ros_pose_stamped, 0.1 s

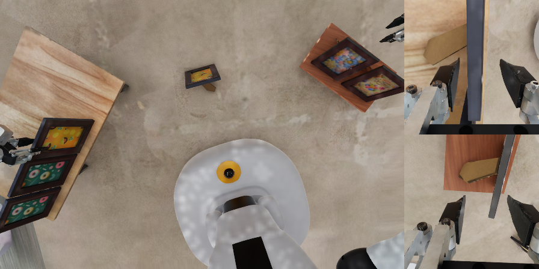R 432 -591 366, -13 17 -98, -71 67 22, 45. L 445 513 457, -16 -28 -95, -70 -64 31, 43. Camera 467 -19 1162, -20 8 -98, -31 -95 -1
right_pose: {position: {x: 0.4321, y: -0.5909, z: 0.3659}, orientation: {x: 0.393, y: -0.913, z: -0.106, w: 0.027}}
right_gripper: {position: 0.0449}
left_pose: {position: {x: 0.4451, y: 0.5129, z: 0.4573}, orientation: {x: 0.906, y: -0.391, z: -0.016, w: 0.163}}
left_gripper: {position: 0.0426}

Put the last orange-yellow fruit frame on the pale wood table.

right_pose: {position: {x: 0.4322, y: -0.5909, z: 0.3660}, orientation: {x: 0.393, y: -0.913, z: -0.107, w: 0.027}}
right_gripper: {position: 0.0455}
left_pose: {position: {x: 0.4494, y: 0.5152, z: 0.4746}, orientation: {x: 0.906, y: -0.390, z: -0.016, w: 0.164}}
left_gripper: {position: 0.0460}
